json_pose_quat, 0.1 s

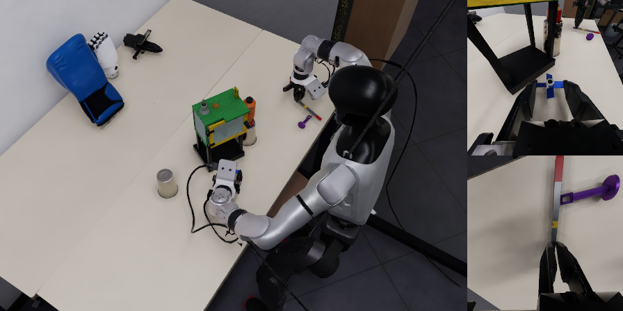R 263 -274 26, -7 3 -100, 31 95 1, 8. L 301 92 41, 28 -87 -40, -95 -31 0, 42. Camera -96 729 1237, 29 -48 -83, -85 -52 0
{"right": {"position": [0.263, -0.274, 0.026], "rotation": [0.038, -0.155, -0.987, -0.009], "gripper": 0.008}, "left": {"position": [0.301, 0.092, 0.041], "rotation": [0.321, 0.677, -0.492, 0.443], "gripper": 0.042}}

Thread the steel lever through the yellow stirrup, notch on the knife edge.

{"right": {"position": [0.261, -0.274, 0.036], "rotation": [0.040, -0.155, -0.987, -0.010], "gripper": 0.000}, "left": {"rotation": [0.321, 0.678, -0.492, 0.443], "gripper": 0.000}}
